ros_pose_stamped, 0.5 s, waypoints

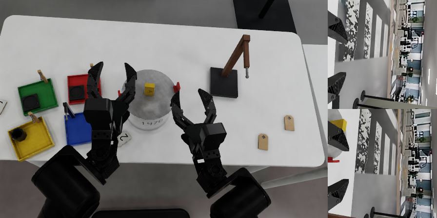R 493 -118 261, 98 13 -18, 13 -99 -2, 55. L 524 89 349, 99 -2 -12, -2 -100 0, 53. Camera 168 21 962, 36 -9 -93, -2 -100 8
right_pose: {position: {x: 0.4925, y: -0.1181, z: 0.2605}, orientation: {x: -0.766, y: -0.044, z: -0.640, w: 0.050}}
right_gripper: {position: 0.0553}
left_pose: {position: {x: 0.5239, y: 0.0887, z: 0.3487}, orientation: {x: 0.747, y: -0.008, z: 0.665, w: 0.008}}
left_gripper: {position: 0.0531}

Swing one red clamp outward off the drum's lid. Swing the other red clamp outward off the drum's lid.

right_pose: {position: {x: 0.4775, y: -0.0764, z: 0.2249}, orientation: {x: -0.802, y: -0.067, z: -0.591, w: 0.053}}
right_gripper: {position: 0.0000}
left_pose: {position: {x: 0.5049, y: 0.0724, z: 0.3004}, orientation: {x: 0.773, y: -0.022, z: 0.634, w: 0.014}}
left_gripper: {position: 0.0000}
